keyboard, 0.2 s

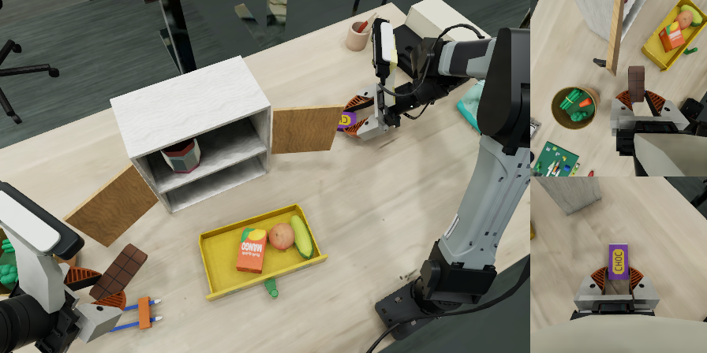R 207 643 486, -70 71 8, 12 0 99, 55. L -255 536 74, 25 89 37, 83 0 -56, 42. Camera 659, 0 89 46, 100 0 0

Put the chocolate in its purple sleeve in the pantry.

R> r1 x5 L> x15
